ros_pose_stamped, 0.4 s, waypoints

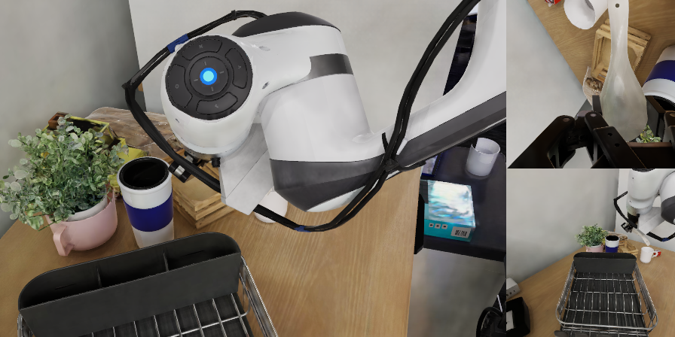R 684 -72 265, 23 -64 -73, 47 73 -49, 45. Camera 477 502 736, 19 -74 -64, -97 -25 0
pose: {position: {x: 0.6836, y: -0.0715, z: 0.2655}, orientation: {x: 0.194, y: 0.910, z: -0.311, w: 0.193}}
gripper: {position: 0.0449}

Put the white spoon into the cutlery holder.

pose: {position: {x: 0.7355, y: 0.0123, z: 0.2970}, orientation: {x: 0.316, y: 0.786, z: -0.349, w: 0.401}}
gripper: {position: 0.0044}
